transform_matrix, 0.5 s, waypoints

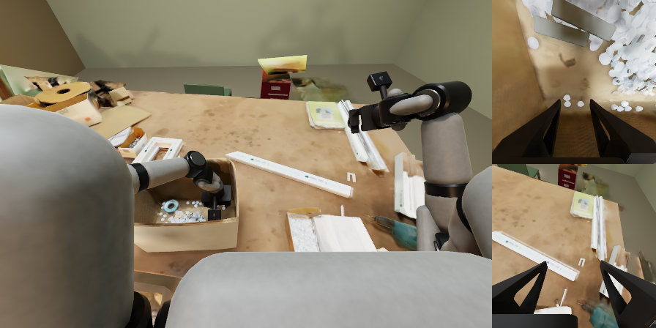R 553 -309 345, 75 -13 -65, 2 -98 21, 89. L 447 161 31, 4 0 -100, -4 100 0, 49. Base. Camera 62 58 659, 70 0 -72, 0 -100 0
right matrix: 0.661 0.017 0.751 0.553 0.168 -0.978 -0.126 -0.309 0.732 0.209 -0.649 0.345; gripper: 0.089
left matrix: -0.999 -0.038 0.037 0.447 -0.038 0.999 0.001 0.161 -0.037 -0.001 -0.999 0.031; gripper: 0.049
base: 0.000 0.000 0.000

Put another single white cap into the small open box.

right matrix: 0.659 0.017 0.752 0.553 0.167 -0.978 -0.124 -0.309 0.733 0.207 -0.648 0.345
left matrix: -0.999 -0.037 0.033 0.445 -0.037 0.999 -0.001 0.161 -0.033 -0.002 -0.999 0.016; gripper: 0.050
